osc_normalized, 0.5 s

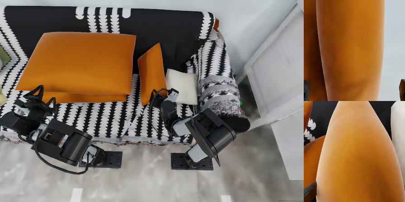R 337 -54 107, 93 27 -24, 5 -74 -67, 73. L 253 465 215, 100 -4 -7, 7 1 100, 97. Camera -93 -15 849, 46 -1 -89, 2 -100 2

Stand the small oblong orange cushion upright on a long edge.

[-0.004, -0.002, 0.084, 0.000, 0.000, 0.000, 0.36, 0.000, 0.000, 0.000, 0.000, 0.000, 0.000, -0.99]
